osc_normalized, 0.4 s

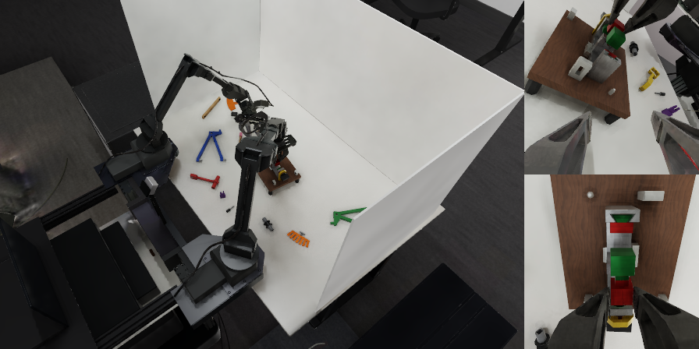R 356 -44 113, 0 -1 -100, 99 -15 1, 20. L 371 121 94, -34 -89 -32, -82 11 56, 55. Camera -222 -696 1231, 36 46 -81, 79 -61 0

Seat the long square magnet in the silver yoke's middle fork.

[0.003, 0.002, -0.025, 0.009, -0.007, -0.011, 1.00, 0.000, 0.000, 0.000, 0.000, 0.000, 0.000, -0.65]
